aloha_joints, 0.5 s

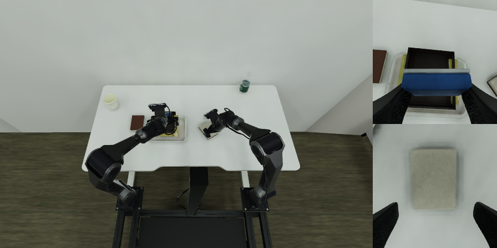R joints 26 110 -68 2 40 -7, 356 -120 64, 21 14 -97, 53 -85 0, 99. L joints -37 88 -58 43 35 -73, 364 146 176, 65 -4 -76, 8 -99 12, 64. Camera -161 32 1033, 50 0 -87, 1 -100 1
[-0.648, 1.538, -1.007, 0.749, 0.603, -1.276, 0.64, 0.460, 1.914, -1.185, 0.039, 0.697, -0.128, 0.99]

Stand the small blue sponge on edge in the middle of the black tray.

[-0.631, 1.617, -0.964, 1.113, 0.526, -1.513, 0.23, 0.467, 1.944, -1.187, 0.034, 0.674, -0.126, 1.00]
